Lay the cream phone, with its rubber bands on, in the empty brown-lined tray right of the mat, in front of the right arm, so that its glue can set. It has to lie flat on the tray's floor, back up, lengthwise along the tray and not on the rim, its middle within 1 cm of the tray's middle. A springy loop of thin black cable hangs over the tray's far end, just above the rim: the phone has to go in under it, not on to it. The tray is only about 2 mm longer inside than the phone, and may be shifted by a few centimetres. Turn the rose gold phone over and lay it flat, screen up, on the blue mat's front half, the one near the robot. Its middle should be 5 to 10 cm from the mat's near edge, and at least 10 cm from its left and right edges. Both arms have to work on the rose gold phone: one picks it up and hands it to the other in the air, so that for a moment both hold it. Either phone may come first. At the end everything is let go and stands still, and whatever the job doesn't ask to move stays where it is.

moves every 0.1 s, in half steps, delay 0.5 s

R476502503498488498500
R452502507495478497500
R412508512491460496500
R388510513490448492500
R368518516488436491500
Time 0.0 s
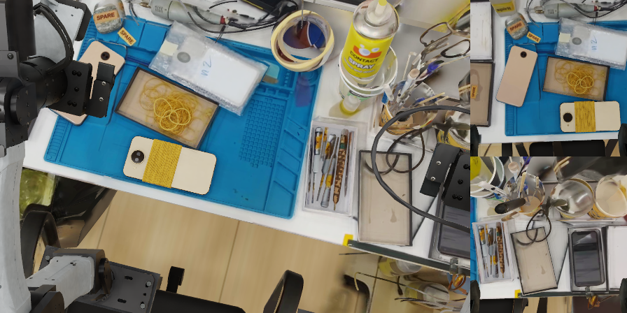C578 R576691286511589545597501474098 L445693321515586549596500471098

R360524516487430487500
R356536516485428487500
R356544518484426485500
R358552518485426487500
R359556520487426487500
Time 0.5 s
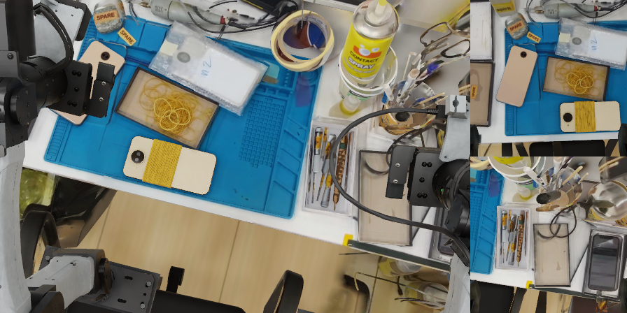C578 R558693289500591542600499502098 L445693321515586549596500471098

R361562519487424489500
R363568519487422489500
R367574518490422490500
R367576518490420494500
R374582516493426497500
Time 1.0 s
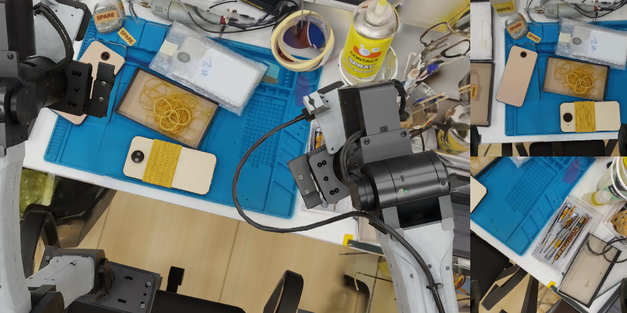C578 R526702293488596527585496553098 L445693321515586549596500471098

R381588517494432501500
R402592512497448503500
R419596506497460503500
R446584498496474501500
R465574492494484499500
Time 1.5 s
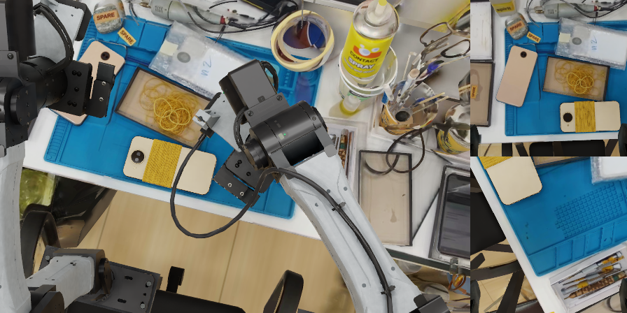C578 R500722297489599508550499587098 L445693321515586549596500471098

R479544490494490501500
R486522491496492501500
R486508493497494503500
R486506493498494502500
R486506493498494502500
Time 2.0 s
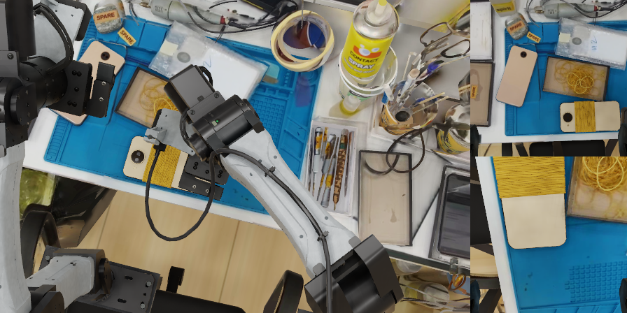C578 R486740301488599504529499596098 L445693321515586549596500471098

R486506493498494502500
R486506493498494502500
R486506493498494502500
R490506494
R495506495
R498504498
hold
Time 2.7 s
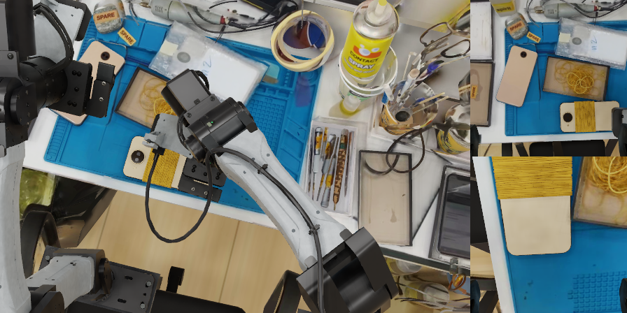C578 R486742300488599504527500596098 L445693321515586549596500471098

hold
hold
R497518497
R495536495
R497562488
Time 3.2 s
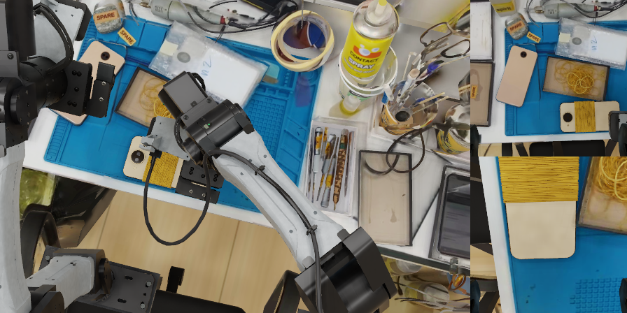C578 R485743299487599503525501597098 L445693321515586549596500471098

R497576486496498499500
R501574487
R502566489
R503548493
R501536496
R502526498
R502518498
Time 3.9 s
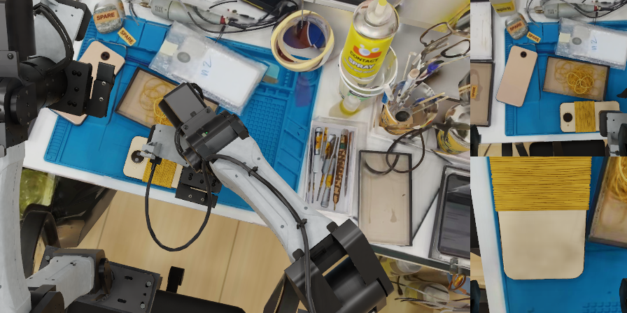C578 R483755299486599503524501597098 L445693321515586549596500471098

R502510498
R502506498
hold
hold
R502502498500500500462
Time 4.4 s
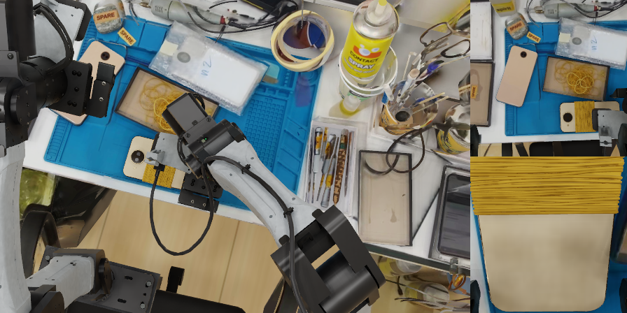C578 R483763298486599502524501597098 L445693321515586549596500471098

R502502498500500500462
R501502496498500498482
R501502496500500498486
R502502498500500500486
R502502498500500498486
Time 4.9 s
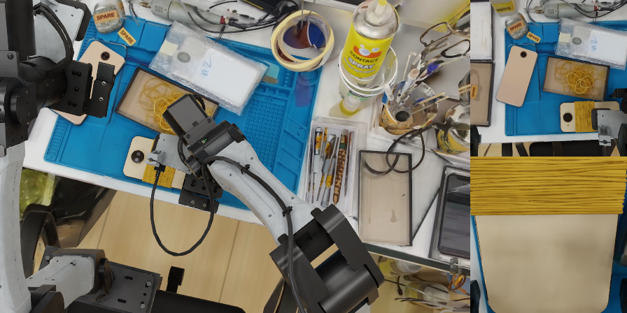C578 R483763298486599503524501597079 L445693321515586549596500471098

R505488495
R507474494
R526452486500508500490
R542428478500516500490
R574414465504534499490
R590404463511550502490
R612410460515570503490
R625426455515584501490
R635446445512592499490
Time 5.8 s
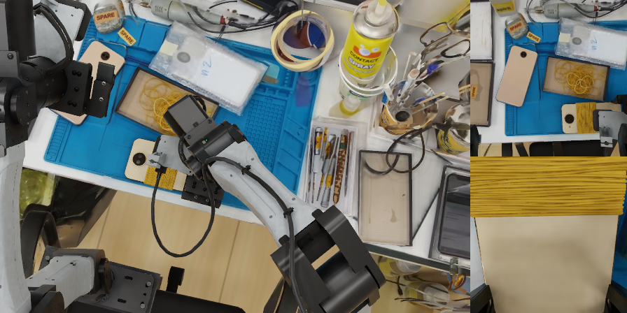C578 R486762294489599498524504597075 L445693321515586549596500471098

R636460440510596498490
R636468438511598495490
R634472439511598495490
R633480437513598495490
R633484437513596493490
